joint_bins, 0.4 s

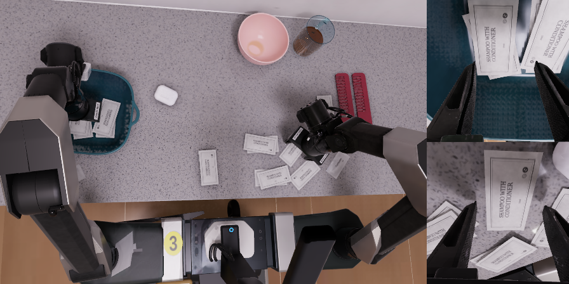R joints 28 110 -52 24 -2 69, 248 -200 28, 0 0 -100, -65 -76 0, 63. L joints 6 113 -73 42 2 13, 328 372 62, 1 4 -100, -10 -99 -4, 58. Camera 152 197 857, 14 -18 -97, -2 -98 18

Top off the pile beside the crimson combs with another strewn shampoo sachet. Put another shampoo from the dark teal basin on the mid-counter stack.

128 132 131 121 128 128 171 133 136 134 114 127 133 158
